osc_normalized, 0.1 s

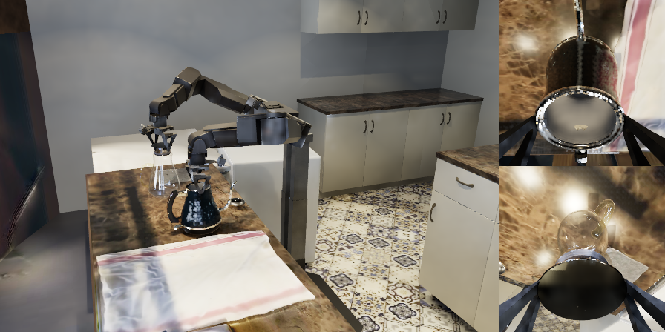R 614 -58 226, 1 1 -100, 51 -86 -1, 89. L 538 306 172, 2 1 -100, 0 100 1, 93. Base. Camera 857 1818 811, -31 -89 -34, -95 33 0

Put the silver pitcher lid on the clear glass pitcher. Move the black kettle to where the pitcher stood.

[0.005, -0.001, -0.024, 0.000, 0.000, 0.000, 0.02, 0.006, -0.005, -0.010, -0.008, -0.007, 0.000, -0.04, 0.000, 0.000, 0.000]
